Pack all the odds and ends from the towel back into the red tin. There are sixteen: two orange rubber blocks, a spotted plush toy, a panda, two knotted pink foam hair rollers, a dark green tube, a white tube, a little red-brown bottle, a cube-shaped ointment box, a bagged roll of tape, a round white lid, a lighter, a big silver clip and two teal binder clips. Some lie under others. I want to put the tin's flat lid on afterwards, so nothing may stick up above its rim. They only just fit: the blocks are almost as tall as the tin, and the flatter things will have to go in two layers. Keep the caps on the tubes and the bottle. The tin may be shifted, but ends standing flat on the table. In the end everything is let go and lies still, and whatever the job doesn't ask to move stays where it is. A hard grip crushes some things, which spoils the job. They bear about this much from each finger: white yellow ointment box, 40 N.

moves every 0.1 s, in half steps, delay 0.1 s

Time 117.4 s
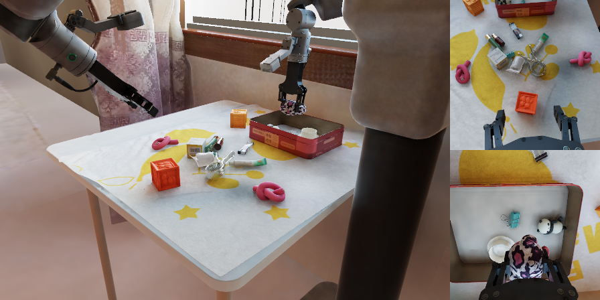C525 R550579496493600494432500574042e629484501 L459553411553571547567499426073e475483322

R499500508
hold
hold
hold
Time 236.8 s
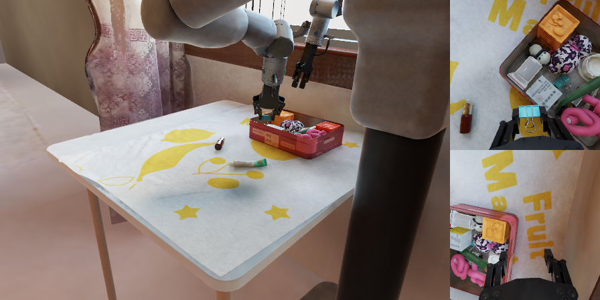C525 R563569531474596491559524577056e645484498 L531580478499588548600504495030e483506388

L554502528509490497490e539542521
L568502529510490495490
L543502516505494497490
L533502515505496497490
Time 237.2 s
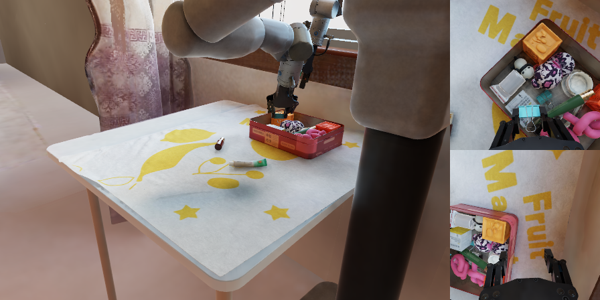C525 R563569531474596491559524577056e645484498 L541580483497584553600502501030e489512392

L530502516505494497490
L534502513503494497490
L526502511503496499490
L520502511504498499490
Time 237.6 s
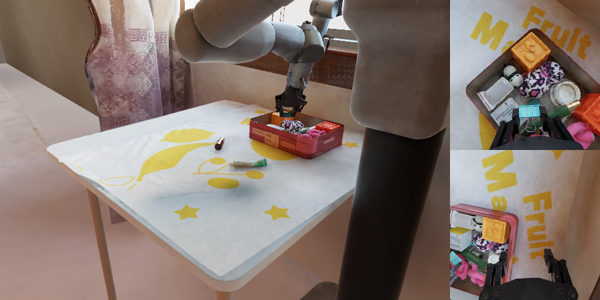C525 R563569531474596491559524577056e645484498 L547579487497583556600501505030e494514395

L515502507503498499490
L514504502501498498490
L513502504501496498490
L513502504
